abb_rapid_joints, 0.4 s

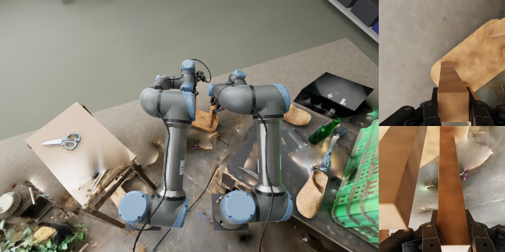R joints -87 -149 -76 -63 120 55, 657 -168 276, -31 48 -82, -85 -53 0, 32. L joints -96 -155 -63 -49 85 52, 792 -37 279, 6 -10 -99, -86 -52 0, 32. Camera -88 -24 1460, 47 1 -88, 0 -100 -1
T_ROB_R: MoveAbsJ [-87.4,-149.4,-76.5,-62.8,119.8,55.0], vmax, fine, tool0;
T_ROB_R: g_MoveTo 31.5;
T_ROB_L: MoveAbsJ [-96.0,-154.6,-62.7,-48.7,84.8,52.0], vmax, fine, tool0;
T_ROB_L: g_MoveTo 31.6;

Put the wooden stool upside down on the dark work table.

T_ROB_R: MoveAbsJ [-88.2,-139.3,-82.4,-66.5,119.8,55.2], vmax, fine, tool0;
T_ROB_R: g_MoveTo 0.5;
T_ROB_L: MoveAbsJ [-97.0,-145.7,-67.2,-52.9,84.8,51.4], vmax, fine, tool0;
T_ROB_L: g_MoveTo 0.2;
